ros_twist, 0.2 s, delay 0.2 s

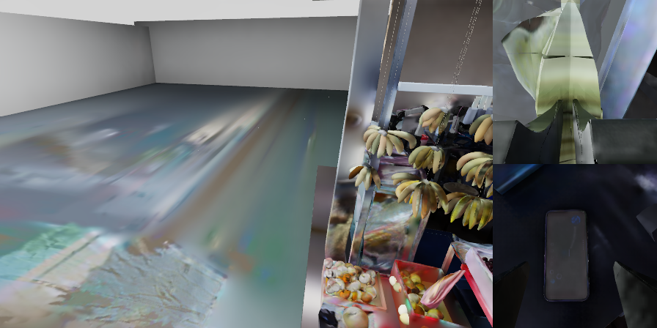R 140 -582 358, 34 -81 -48, -93 -37 -4, 86. L 160 450 408, 54 -2 -84, -19 -98 -10, 9. Camera -2254 2560 1298, 89 -19 -41, -21 -98 0

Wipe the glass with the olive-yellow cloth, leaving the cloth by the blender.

right_twist: {linear: {x: 0.000, y: 0.000, z: 0.000}, angular: {x: 0.00, y: 0.00, z: 0.00}}
right_gripper: {position: 0.087}
left_twist: {linear: {x: -0.129, y: 0.068, z: 0.003}, angular: {x: -0.01, y: -0.02, z: 0.16}}
left_gripper: {position: 0.000}
